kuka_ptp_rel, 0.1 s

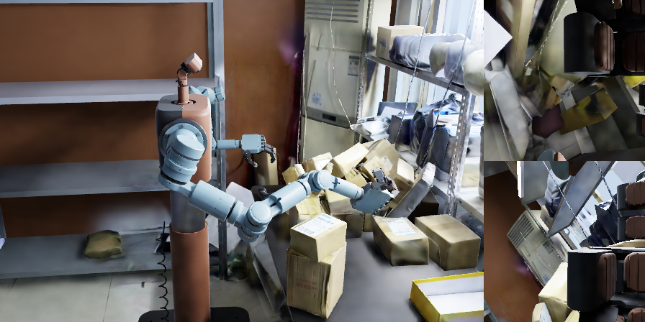R joints 154 -76 36 61 28 -42 -35, 678 -250 330, 9 87 48, -56 -35 75, 42, tips -73 -72 109, -80 -124 116, -58 -137 114, -14 -82 62, 5 -91 50. L joints -135 -20 30 102 81 -79 55, 363 567 94, 16 34 -93, 95 20 24, 74, tips -75 68 112, -88 152 116, -65 166 113, -12 82 61, 8 91 51. Torso joints 186. Base. Head 0 50. Camera 76 -1798 966, 7 94 -34, 100 -8 0

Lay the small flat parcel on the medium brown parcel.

R: GRIP(45.0)
L: GRIP(75.5)
SET_base({forward 0.2, left 0.5, turn_left 0.00})
